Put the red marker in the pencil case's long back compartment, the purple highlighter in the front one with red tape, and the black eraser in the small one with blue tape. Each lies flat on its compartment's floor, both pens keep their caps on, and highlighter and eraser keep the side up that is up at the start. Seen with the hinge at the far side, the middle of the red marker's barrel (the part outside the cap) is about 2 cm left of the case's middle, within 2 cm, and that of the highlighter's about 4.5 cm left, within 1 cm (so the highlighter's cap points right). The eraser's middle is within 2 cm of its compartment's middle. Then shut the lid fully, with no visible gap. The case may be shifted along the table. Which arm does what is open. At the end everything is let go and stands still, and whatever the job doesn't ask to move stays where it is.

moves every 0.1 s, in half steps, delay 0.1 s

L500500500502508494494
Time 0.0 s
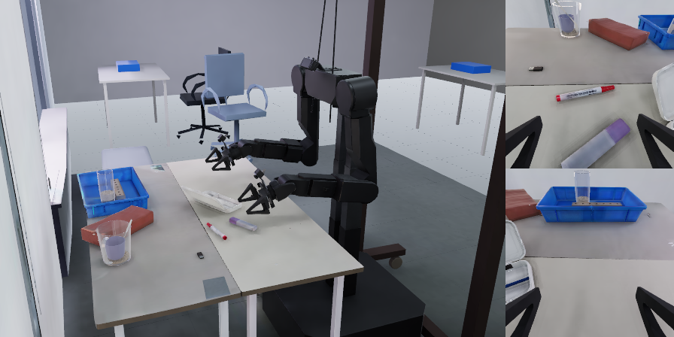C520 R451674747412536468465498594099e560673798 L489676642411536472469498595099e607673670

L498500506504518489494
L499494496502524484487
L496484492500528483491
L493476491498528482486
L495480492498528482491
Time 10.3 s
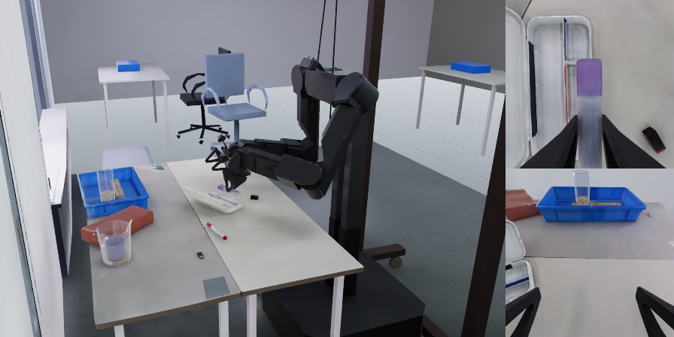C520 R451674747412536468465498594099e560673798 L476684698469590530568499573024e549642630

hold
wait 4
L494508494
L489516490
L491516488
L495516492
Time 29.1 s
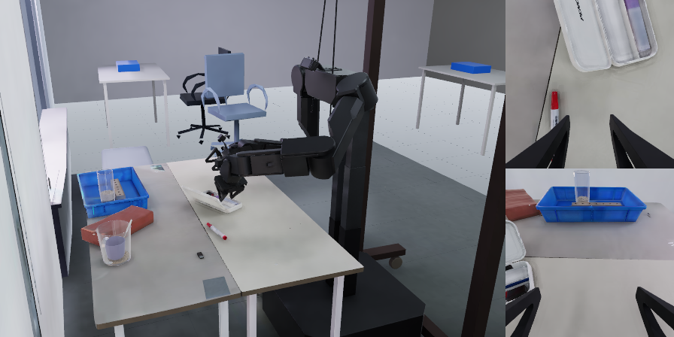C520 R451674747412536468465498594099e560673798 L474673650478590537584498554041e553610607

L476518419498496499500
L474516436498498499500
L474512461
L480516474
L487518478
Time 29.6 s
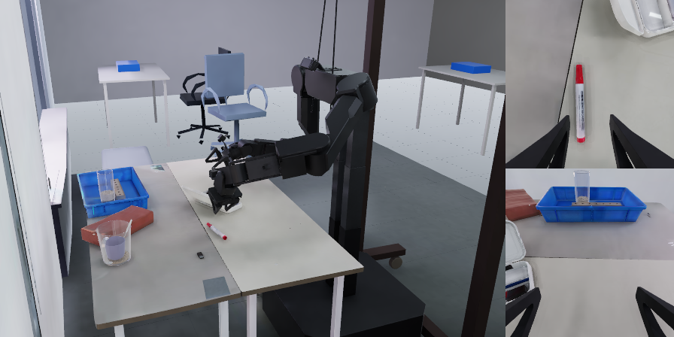C520 R451674747412536468465498594099e560673798 L470678634478591536585499553041e549608608

L491518484500500500500
L491514490
L491506497
L492504497
L494506500
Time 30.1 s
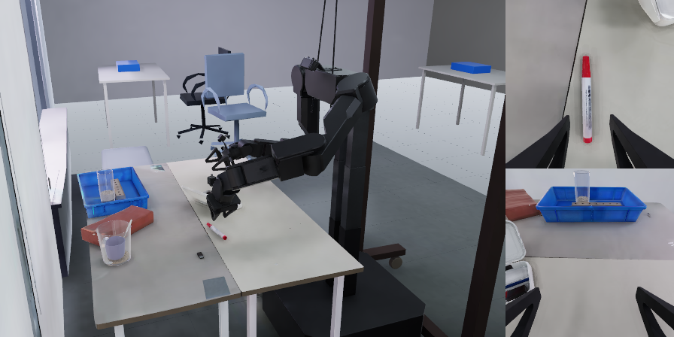C520 R451674747412536468465498594099e560673798 L469682631478591536585499553041e546609610

L496510501
L497514503
L499512504
L497506503
L499502502
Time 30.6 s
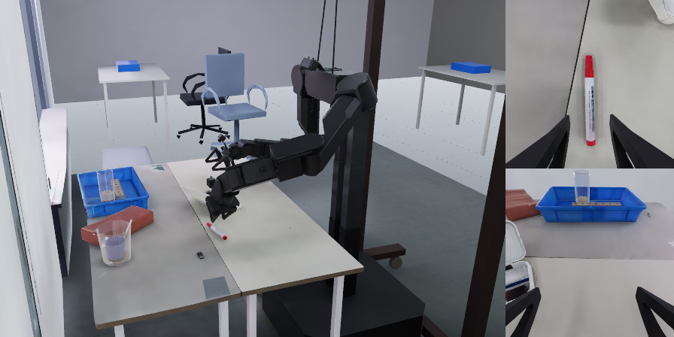C520 R451674747412536468465498594099e560673798 L468684631478591536585500553041e545609611

hold
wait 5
L499518504
L498534506
L503532503
L505530504
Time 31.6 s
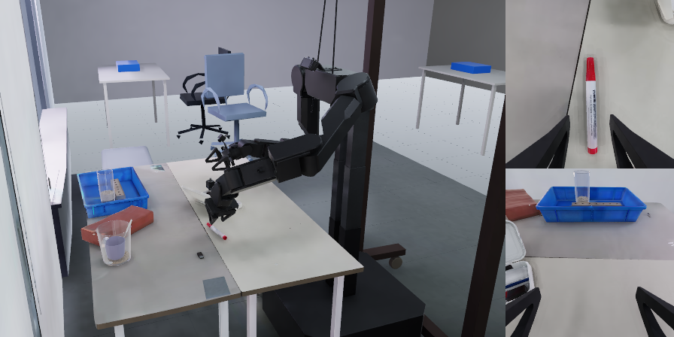C520 R451674747412536468465498594099e560673798 L467687632477590537585500553041e543610613

L501526498
L500530500
L503528503
L503520499
L501516496
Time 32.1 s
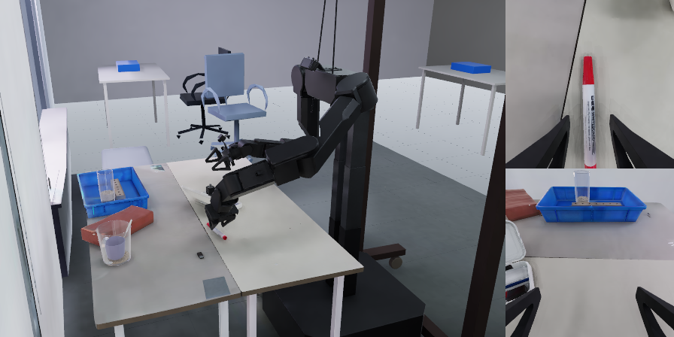C520 R451674747412536468465498594099e560673798 L467692633478590537585499553041e541612615

L501518498
L501518503
L501520503
L503516499
L503510497
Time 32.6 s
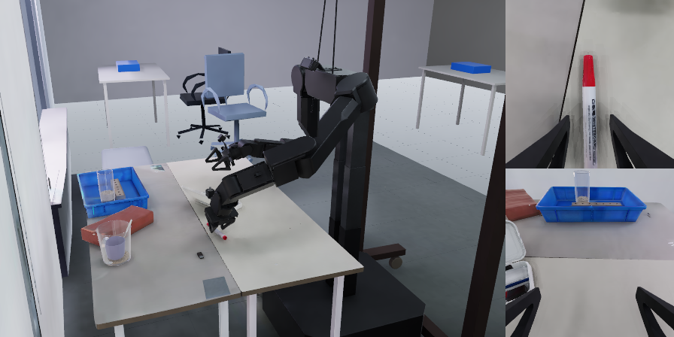C520 R451674747412536468465498594099e560673798 L466695634478590537585499553041e540613616

L503506497
L503506497
L503506497
L503506497
L503504499
L501502498500500500466
L501500498500500500466
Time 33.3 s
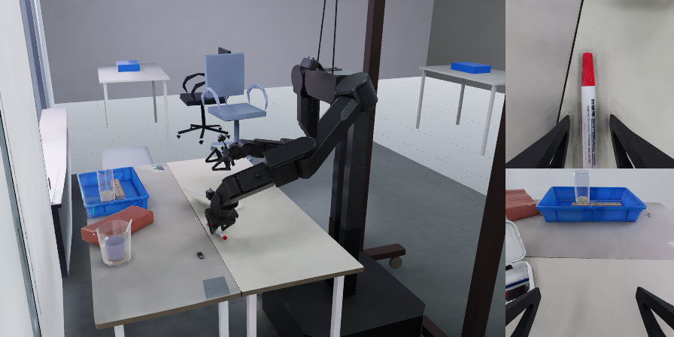C520 R451674747412536468465498594099e560673798 L467696634478590537585499553035e540614617

L501500498500500500479
hold
L500500500500500500495
L500500500500500500495
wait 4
L500486500
L500474500
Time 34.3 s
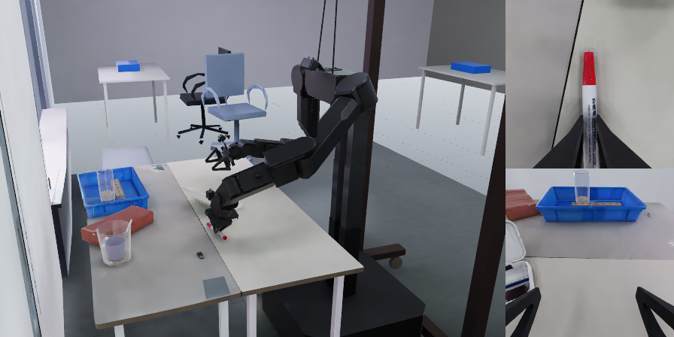C520 R451674747412536468465498594099e560673798 L467696633478590536584499554012e540613616

L494452511502498501490
L488436517
L480426527504496508490
L475422535504494508490
L477420547504498508490
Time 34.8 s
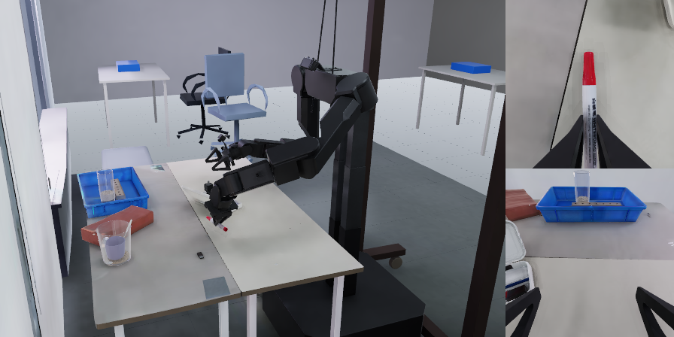C520 R451674747412536468465498594099e560673798 L466688637480592535582497557012e542613614

L478424549502498507490
L477424553502498507490
L479426554504496508490
L481432559504498508490
L485436565504498508490
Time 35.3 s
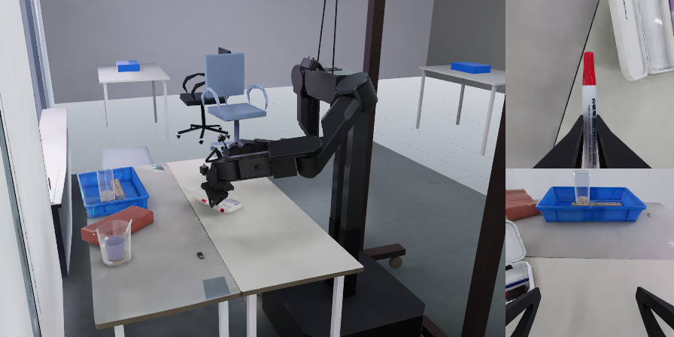C520 R451674747412536468465498594099e560673798 L463676648477592533579497562012e544612613

L485442571504498508490e498512506
L487444578504500506490e494516511
L488458591507500505490
L496474599507500505490
L500482594505500504490
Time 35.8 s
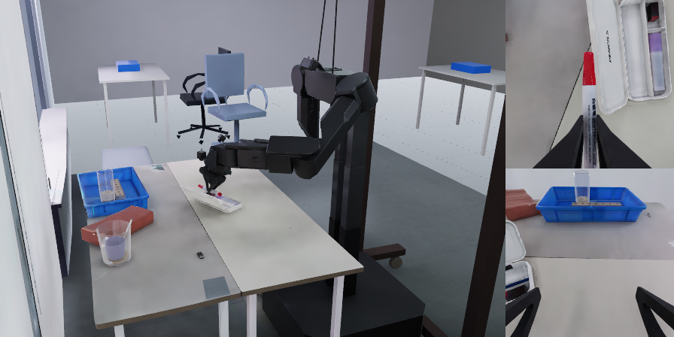C520 R451674747412536468465498594099e560673798 L459668661473592530574500567012e542614615

L502486588505500504490
L503494586505500504490
L506504583503500503490
L510516578503498503490
L513524577501498503490
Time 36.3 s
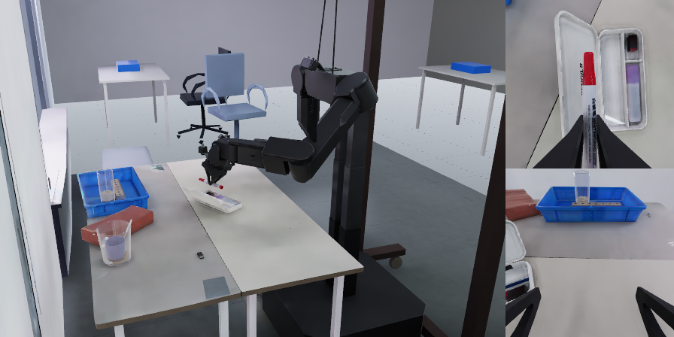C520 R451674747412536468465498594099e560673798 L459669679471591530570499571012e539620621

L516530567
L517530559502502501490
L513524541
L511520529502500501490
L505518521
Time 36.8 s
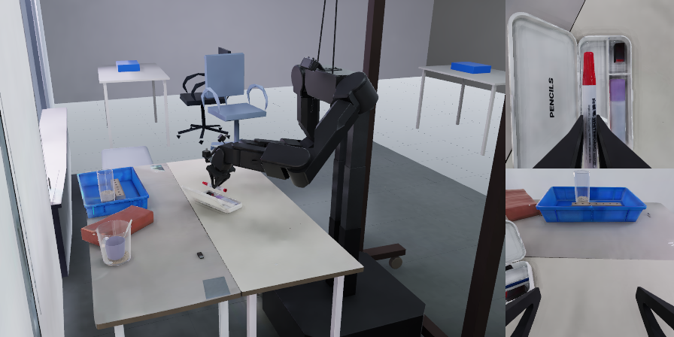C520 R451674747412536468465498594099e560673798 L461677689471591529568499573012e537627627

L506518519
L505516515
L503510510
L501510504
L499512502e504514506
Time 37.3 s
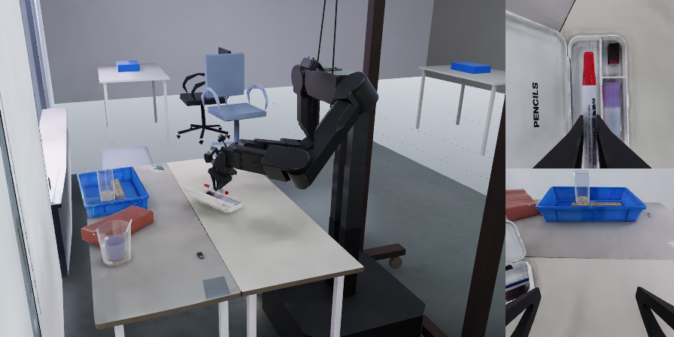C520 R451674747412536468465498594099e560673798 L463681693470591530568499573012e538630628

L499516502e506514506
L501516504
L494504500
L494498498
L496496501
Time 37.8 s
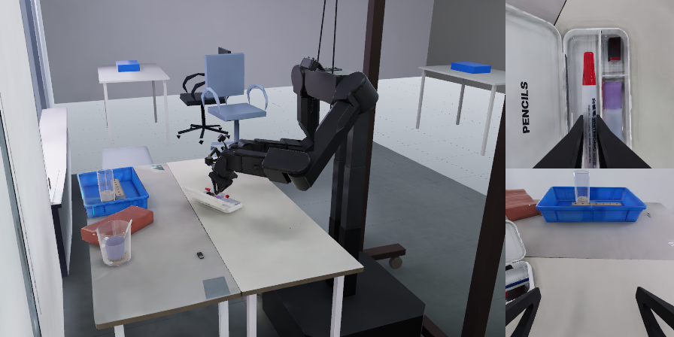C520 R451674747412536468465498594099e560673798 L463685693471591529569499573012e538632630

L496496501
L496494501
L496496501
L496494501
L497496501
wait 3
L496510499
L494524498502498501490
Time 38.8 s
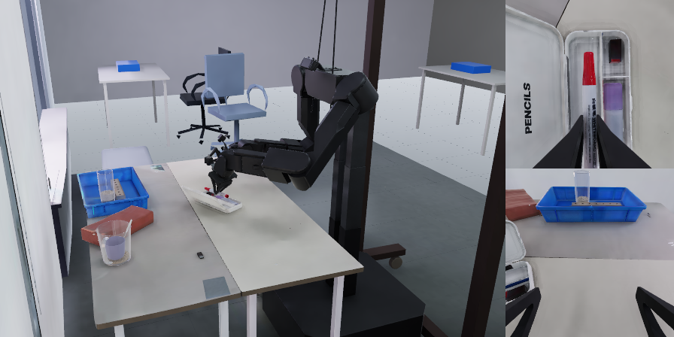C520 R451674747412536468465498594099e560673798 L463684693470591530569499573012e538632630

L497534497
L501538496
L503530499
L503522499
L504522499
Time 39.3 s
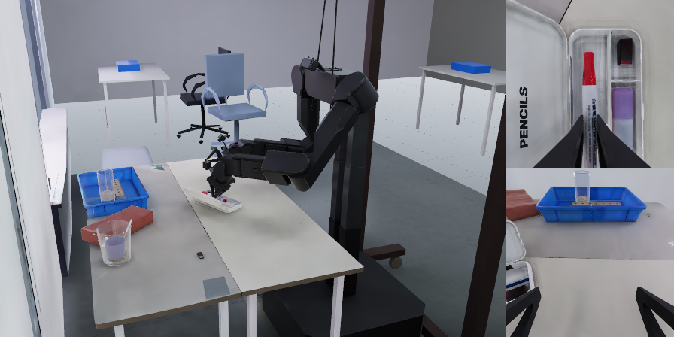C520 R451674747412536468465498594099e560673798 L461689693469590530567499574012e538633631

L506526500
L506522500
L508520501
L506520500
L506520500
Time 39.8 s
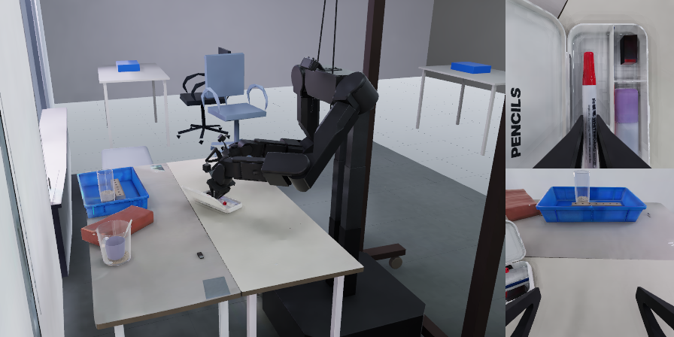C520 R451674747412536468465498594099e560673798 L460692692468590530567499574012e538634632

L508516501
L506510502
L506508502
L506508502
L506508502498500499514
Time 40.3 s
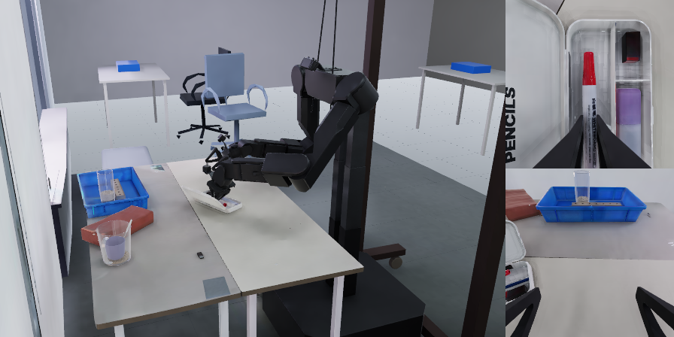C520 R451674747412536468465498594099e560673798 L461693692469590530567498574012e538634632

L504506501498500499509
L504504501500500500507
hold
hold
hold
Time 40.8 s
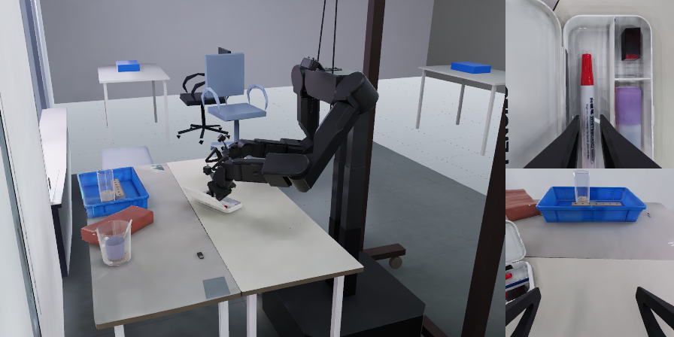C520 R451674747412536468465498594099e560673798 L461694693469590530567499574021e538635633

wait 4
L501490498
L501480498
L497464501
L495454502
L492440493507500498500
L486424480510498495500
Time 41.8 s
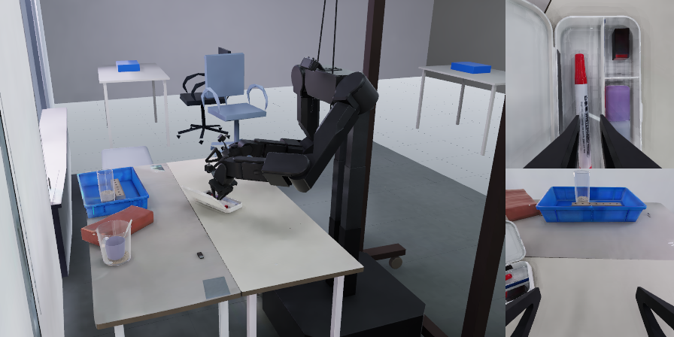C520 R451674747412536468465498594099e560673798 L463692694472591530568497573021e538634632

L474412465514496497492
L475414463517494493492
L473420452515494493492
L470424449515494493500
L465436432516490491489
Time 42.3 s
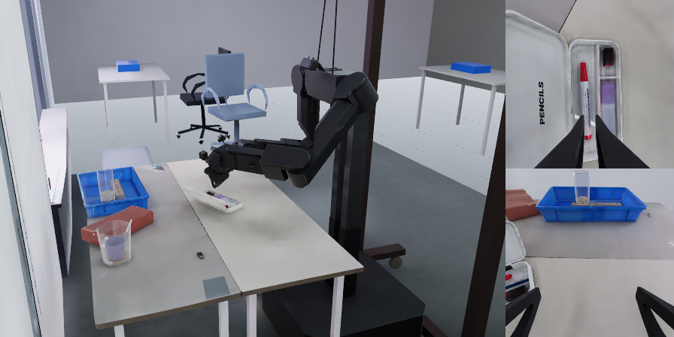C520 R451674747412536468465498594099e560673798 L461675690480589542567481572010e537628628

L464444423516490491491
L463464414517490489500
L460474411516488491500
L462498412517486489500
L465512421519488490500
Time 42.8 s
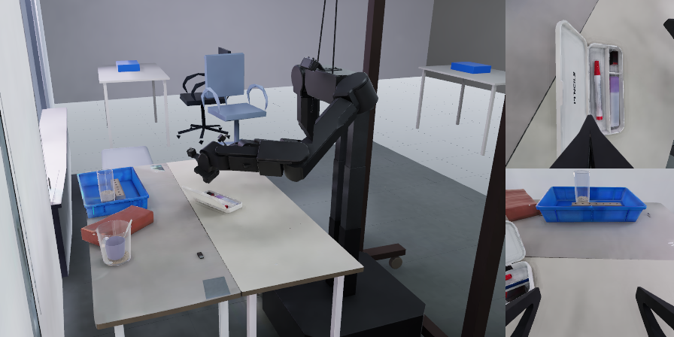C520 R451674747412536468465498594099e560673798 L455667676487583554563465569000e535621625

L473512444511490493500e478474507
L475514468511490493500e474476514
L481516476508498496500
L481522470508494495500
L486520474508492495500
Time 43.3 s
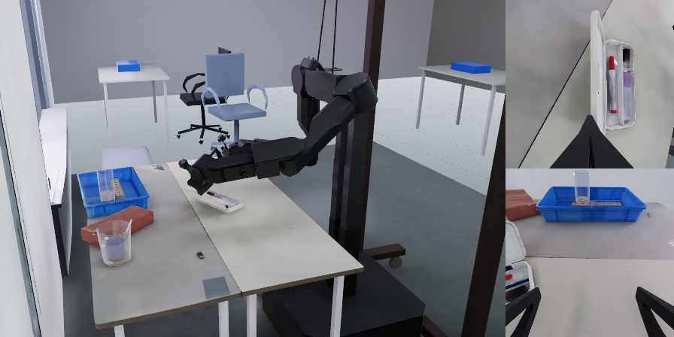C520 R451674747412536468465498594099e560673798 L452672666490578561559455567000e530617628

L485504482505494498500
L485498488506494500500
L483494494508496501500
L486500493507496498500
L484500490505496498500
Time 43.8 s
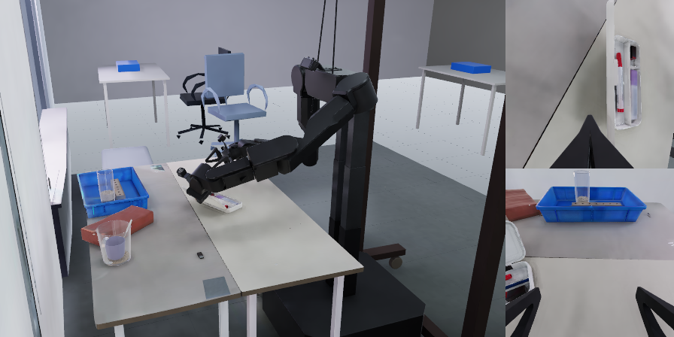C520 R451674747412536468465498594099e560673798 L451677663491576564556450566000e526617633

L485498488506496500500
L485500488506492500500
L487498489504492499500
L491494490503494499500e479480524
L488486493
